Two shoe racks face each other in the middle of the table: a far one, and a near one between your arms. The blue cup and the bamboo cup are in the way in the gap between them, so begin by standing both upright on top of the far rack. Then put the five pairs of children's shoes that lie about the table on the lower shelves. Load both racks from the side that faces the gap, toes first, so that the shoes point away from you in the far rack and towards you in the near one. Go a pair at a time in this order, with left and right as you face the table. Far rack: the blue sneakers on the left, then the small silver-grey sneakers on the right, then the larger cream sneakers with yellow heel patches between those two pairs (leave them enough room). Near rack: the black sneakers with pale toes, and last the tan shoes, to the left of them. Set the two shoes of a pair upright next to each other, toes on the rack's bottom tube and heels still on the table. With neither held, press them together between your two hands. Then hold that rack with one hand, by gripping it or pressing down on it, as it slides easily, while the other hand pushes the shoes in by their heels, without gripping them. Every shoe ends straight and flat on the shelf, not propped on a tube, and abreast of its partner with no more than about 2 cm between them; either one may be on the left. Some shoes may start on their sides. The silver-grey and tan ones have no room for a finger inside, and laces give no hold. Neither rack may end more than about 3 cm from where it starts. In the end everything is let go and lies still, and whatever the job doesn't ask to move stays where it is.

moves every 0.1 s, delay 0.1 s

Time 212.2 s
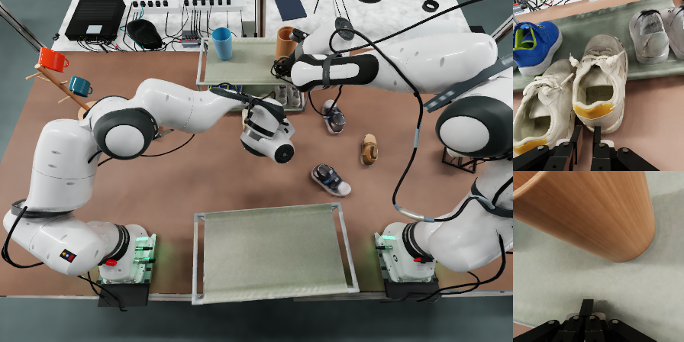C570 R517684426456583535589544507000e605586314 L503725392483567572597523502016e419613322

R498515495 L509509512502503501500
R498515495 L508509510
R498515495 L506507507
R498515495 L505504504
R498515495 L504499501
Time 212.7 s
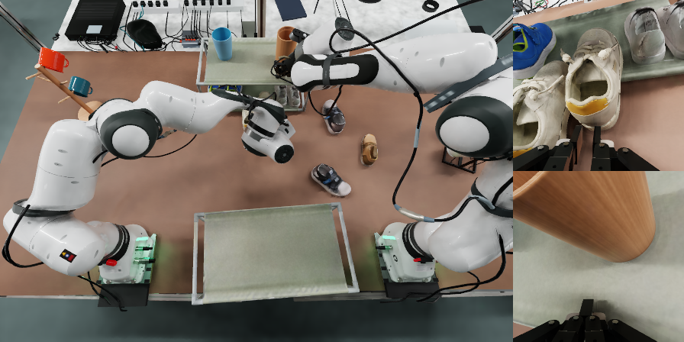C570 R517684426456583535589544507000e605586314 L504729395484566573597524500016e419616323

R498515495 L503496499
R498515495 L502494497
R498515495 L501495497
R498515495 L499496497
R498515495 L498497498
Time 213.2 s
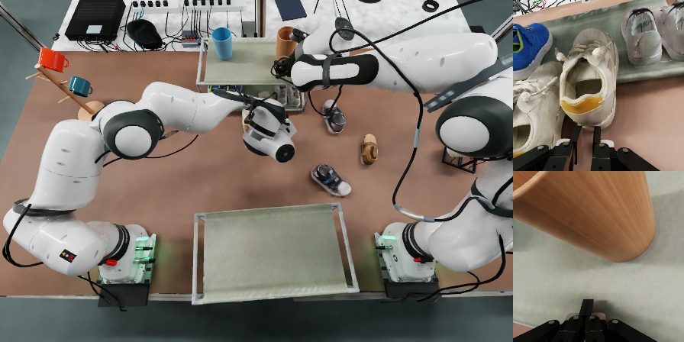C570 R517684426456583535589544507000e605586314 L506729395484566573597524500016e420617323

R498515495 L497497498
R498515495 L497497499
R498515495 L496497499
R498515495 L496497499
R498515495 L497495501
R498515495 L498493503
R498515495 L498491507
R498515495 L497489511
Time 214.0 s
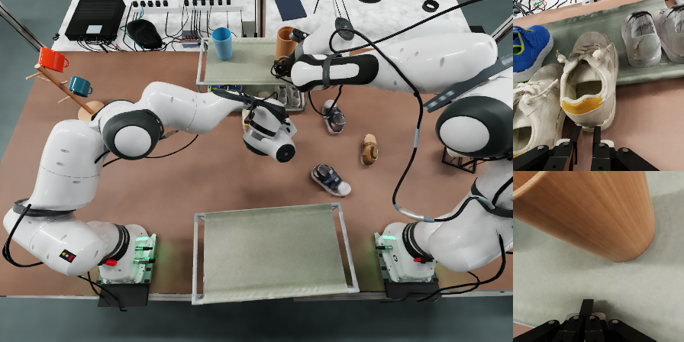C570 R517684426456583535589544507000e605586314 L506727396484565574597524500016e420616323

R498515495 L497491515
R498515495 L497495519500499500500
R498515495 L497500522
R498515495 L497505523500499500500
R498515495 L499509524
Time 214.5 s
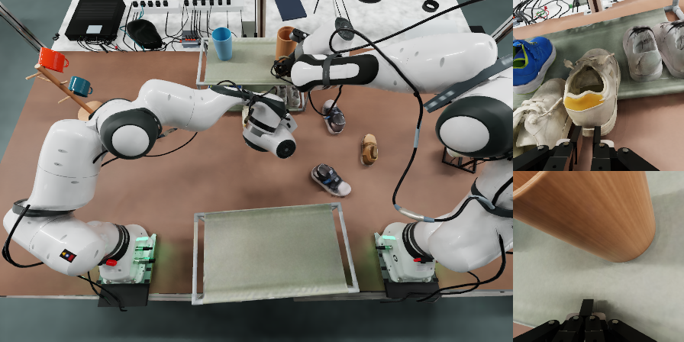C570 R517684426456583535589544507000e605586314 L505723400484564575597525500016e419616323

R498515495 L501512524500500500500
R498515495 L504513522
R498515495 L506513521
R498515495 L506513516
R498515495 L506513513
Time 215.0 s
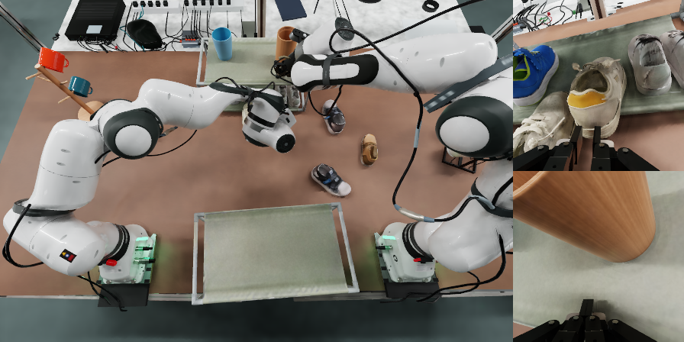C570 R517684426456583535589544507000e605586314 L504722406482562576597526501016e419617324

R498515495 L506513509
R498515495 L505513508
R498515495 L505513507
R498515495 L505513507
R498515495 L504512506
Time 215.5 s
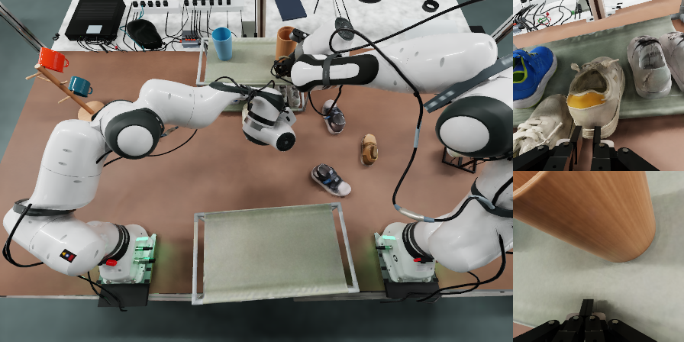C570 R517684426456583535589544507000e605586314 L505723407483563576597525501016e419618324

R498515495 L503509504
R498515495 L502505502
R498515495
R498515495
R498515495 L500502498
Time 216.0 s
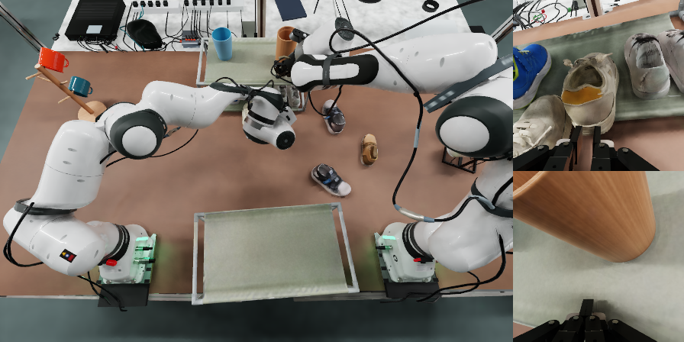C570 R517684426456583535589544507000e605586314 L506725409484563576597525500016e420621325

R499515495 L500502498
R499515495 L500501498
R499515495 L500501498
R499515495
R499515495 L500497500
